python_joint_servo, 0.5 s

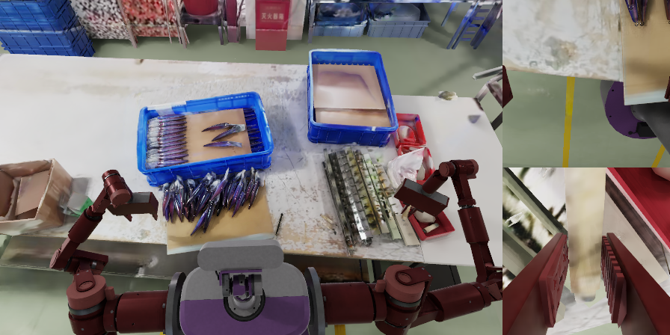R joints 154 -12 -135 -85 86 110 39, 391 -655 83, -3 5 -100, -56 -83 -3, 19. L joints 38 56 -55 -115 -70 128 -59, 384 398 146, 2 -1 -100, 0 -100 1, 92. Camera -144 -26 1221, 57 0 -82, -3 -100 -2
right.servo_j([2.696, -0.215, -2.358, -1.486, 1.503, 1.928, 0.683])
right.gripper.move(0.019)
left.servo_j([0.656, 0.981, -0.960, -2.012, -1.213, 2.228, -1.030])
left.gripper.move(0.092)

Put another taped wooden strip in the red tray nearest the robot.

right.servo_j([2.671, -0.074, -2.389, -1.352, 1.472, 1.839, 0.567])
right.gripper.move(0.000)
